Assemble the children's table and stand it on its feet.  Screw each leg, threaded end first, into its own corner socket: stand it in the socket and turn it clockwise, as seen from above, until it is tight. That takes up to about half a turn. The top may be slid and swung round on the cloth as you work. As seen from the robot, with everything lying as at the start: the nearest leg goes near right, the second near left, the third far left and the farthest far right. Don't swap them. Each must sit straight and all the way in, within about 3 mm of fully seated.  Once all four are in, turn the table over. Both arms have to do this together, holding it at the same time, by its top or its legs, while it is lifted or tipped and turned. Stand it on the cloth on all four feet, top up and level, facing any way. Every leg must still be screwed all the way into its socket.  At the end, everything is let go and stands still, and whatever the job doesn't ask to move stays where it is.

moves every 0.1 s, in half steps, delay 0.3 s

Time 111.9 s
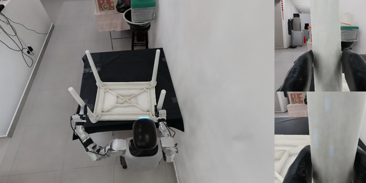C557 R533740378498504600600494503036e549758291 L401721369502471596600492496034e433739293

L514536501498514502490
L508538502496528500490
L502524504494534498490
L500512502494536496490
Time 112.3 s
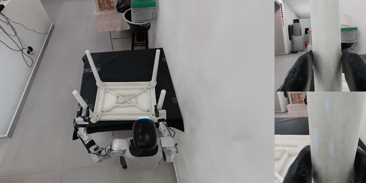C557 R533740378498504600600494503036e549758291 L404724367505467594600498494034e435742292

L500512500492522496490
L498514500494510494490
L502514500494504496490
L502514502494502496490
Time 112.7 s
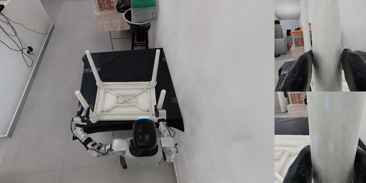C557 R533740378498504600600494503036e549758291 L405725368523467592597500475034e432739298

L504512504494502496490
L504512504496502496490
L504512502
L504510502
